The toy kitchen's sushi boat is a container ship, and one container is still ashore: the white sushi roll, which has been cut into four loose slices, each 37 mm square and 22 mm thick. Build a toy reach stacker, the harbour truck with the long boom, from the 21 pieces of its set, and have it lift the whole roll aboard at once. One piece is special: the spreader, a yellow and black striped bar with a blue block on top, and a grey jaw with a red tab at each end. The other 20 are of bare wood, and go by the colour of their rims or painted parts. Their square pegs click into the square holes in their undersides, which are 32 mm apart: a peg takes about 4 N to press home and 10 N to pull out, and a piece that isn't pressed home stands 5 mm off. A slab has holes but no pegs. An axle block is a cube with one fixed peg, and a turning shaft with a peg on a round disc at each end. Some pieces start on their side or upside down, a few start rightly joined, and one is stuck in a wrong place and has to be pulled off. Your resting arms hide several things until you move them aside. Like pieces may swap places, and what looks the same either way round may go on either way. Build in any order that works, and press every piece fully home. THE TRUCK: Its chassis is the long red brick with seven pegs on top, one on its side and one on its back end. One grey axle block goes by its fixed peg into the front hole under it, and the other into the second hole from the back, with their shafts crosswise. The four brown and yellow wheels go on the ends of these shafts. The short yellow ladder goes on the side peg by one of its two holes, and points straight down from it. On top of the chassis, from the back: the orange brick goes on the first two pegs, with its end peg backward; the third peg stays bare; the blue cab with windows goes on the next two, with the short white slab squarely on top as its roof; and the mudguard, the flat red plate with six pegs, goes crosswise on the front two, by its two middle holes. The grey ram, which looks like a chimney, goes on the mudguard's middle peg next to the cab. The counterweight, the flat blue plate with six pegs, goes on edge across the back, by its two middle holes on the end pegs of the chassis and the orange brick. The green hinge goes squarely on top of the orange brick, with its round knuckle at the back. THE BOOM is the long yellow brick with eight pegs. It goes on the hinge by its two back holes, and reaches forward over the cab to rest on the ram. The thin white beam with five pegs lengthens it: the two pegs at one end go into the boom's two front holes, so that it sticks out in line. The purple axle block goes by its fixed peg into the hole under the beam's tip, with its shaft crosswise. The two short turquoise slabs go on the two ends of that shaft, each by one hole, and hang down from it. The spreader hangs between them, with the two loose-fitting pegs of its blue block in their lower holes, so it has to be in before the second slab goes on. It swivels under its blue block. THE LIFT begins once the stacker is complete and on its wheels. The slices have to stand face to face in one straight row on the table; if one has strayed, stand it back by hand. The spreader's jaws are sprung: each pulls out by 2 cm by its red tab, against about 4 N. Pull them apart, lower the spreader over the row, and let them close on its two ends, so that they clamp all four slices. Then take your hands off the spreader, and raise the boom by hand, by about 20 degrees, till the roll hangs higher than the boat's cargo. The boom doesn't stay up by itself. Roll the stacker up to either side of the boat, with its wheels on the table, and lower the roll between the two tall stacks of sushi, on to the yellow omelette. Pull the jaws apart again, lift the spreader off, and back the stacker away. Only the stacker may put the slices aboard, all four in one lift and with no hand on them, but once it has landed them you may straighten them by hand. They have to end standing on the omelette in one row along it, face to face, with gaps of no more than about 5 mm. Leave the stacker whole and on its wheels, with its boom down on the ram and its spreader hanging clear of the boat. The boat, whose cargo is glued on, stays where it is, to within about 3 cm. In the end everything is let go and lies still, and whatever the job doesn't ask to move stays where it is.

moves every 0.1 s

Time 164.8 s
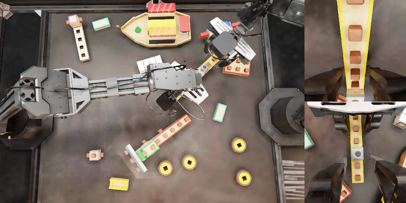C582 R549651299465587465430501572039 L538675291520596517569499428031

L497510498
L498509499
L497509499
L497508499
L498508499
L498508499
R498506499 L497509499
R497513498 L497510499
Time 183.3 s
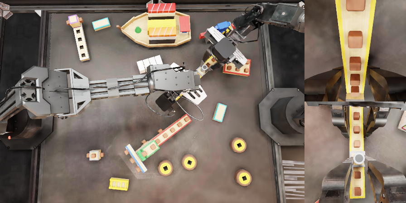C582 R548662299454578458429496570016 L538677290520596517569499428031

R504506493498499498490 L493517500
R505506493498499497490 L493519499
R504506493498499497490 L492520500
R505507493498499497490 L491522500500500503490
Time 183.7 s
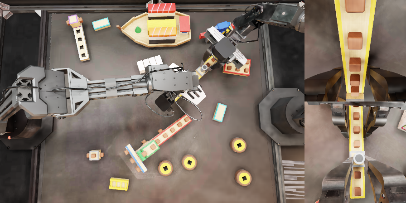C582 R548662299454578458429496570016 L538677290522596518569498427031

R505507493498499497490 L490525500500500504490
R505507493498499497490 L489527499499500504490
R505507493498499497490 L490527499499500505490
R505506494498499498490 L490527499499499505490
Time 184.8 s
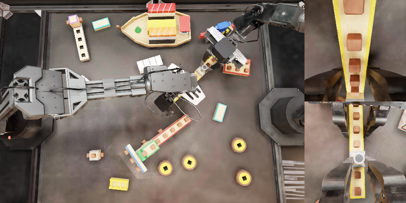C582 R548662299454578458429496570016 L538677290524595519568498427031

R503502495 L489527499498499505490
R504499494 L488529500498499505490
R504497494 L487532499498499506490
R503494495 L486534499498499506490
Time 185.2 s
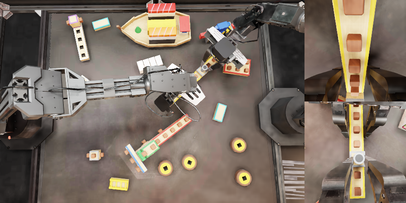C582 R548662298455579458429497570016 L538677290525595519568497427031

R503492495 L486534500498499506490
R502489495 L485533500498499507490
R501487496 L484533500498498508490
R500485497 L483533501498498508490
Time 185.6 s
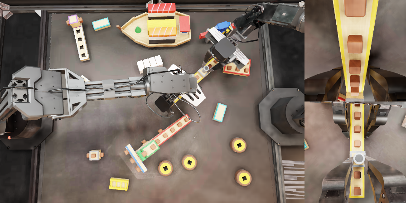C582 R549662298457579457429500570016 L539677289527594519567496426031

R499482498 L482534502498498509490
R498479498 L481534503498497509490
R497478499501499503490 L480534504498497509490
R496477500501499503490 L479535504497497509490
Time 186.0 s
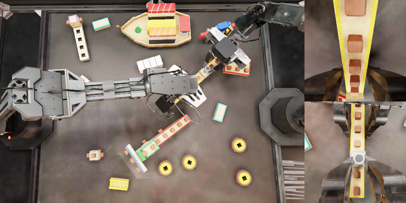C582 R550661297458579456429502570016 L540676289528594519566495425031

R496476500501499503490 L479535504497497510490
R495474500501499504490 L478537504497496510490
R494476500501499504490 L477537504497496511490
R494478501501499505490 L476538505497496511490
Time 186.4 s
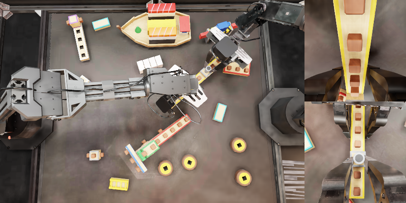C582 R550660297460580455429503570016 L541675289530594519566494425031

R494479501501499505490 L476539505497496511490
R494479501501500505490 L475539505497496512490
R494479501501500505490 L475539505497496512490
R494479501501500505490 L476539505497496511490
R494480501501500505490 L476539505497496511490
R494480501501500505490 L476539505497496511490
R494480501501500505490 L475539505497496512490
R494480501501500505490 L476539505497496511490
R494482501501500506490 L475541505497496511490
R495485502501500507490 L475544504497496512490
R495488501501500507490 L475546504497496511490
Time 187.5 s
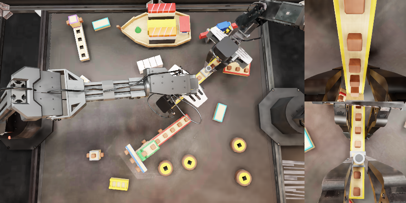C582 R550659297459579455428502569016 L541675289530594519566494425031

R495489501502500507490 L474548504497496512490
R495491502501501507490 L474550504497497512490
R495492502501501507490 L474551504497497512490
R498498501501501505490 L478545504498497510490
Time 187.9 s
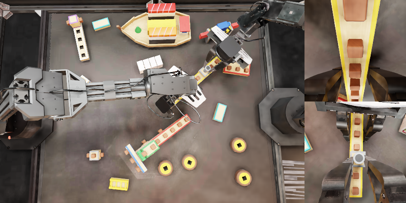C582 R549658297455577456428497569016 L540678289528594519567495426031

R500503502501501504490 L477547503498497510490
R500502502500502503490 L477546504498497510490
R500500502 L477546504498498510490
R500499502 L477546504497498510490
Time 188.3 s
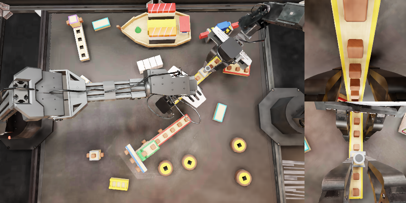C582 R549659297452576456428495570016 L540678289528594519567495426031

R500499503 L477546503497498510490
R501499503 L477547504497498510490
L477546504497497510490
L477547504497497511490
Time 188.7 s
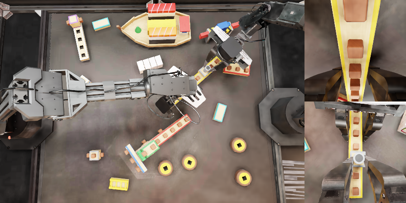C582 R550659297452576457429495570016 L540678289528594519567495426031

L477547504497498511490
L477546504497498510490
L477545504497497510490
L477547504497497510490
L477546504497498510490
L477546504497498510490
R499496499 L479541504497497510490
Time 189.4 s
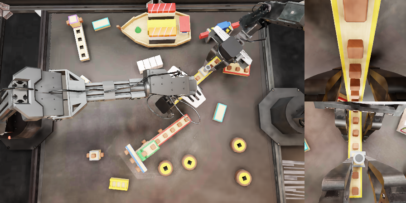C582 R550659297451576457429495570016 L540678289528594519567495426031

R499493499 L481536503497497511490
R499490500 L484532503497498510490
R499489500 L485528503498498510490
R499487502 L487523502498498509490
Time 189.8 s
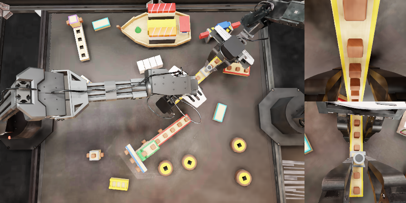C582 R550656297452576456429495570016 L540678289526595519567496426031

R498486502 L489519502498497509490
R498491502 L491515502498497508490
R498494503 L491514501497498507490
R498496503 L492512501498498506490
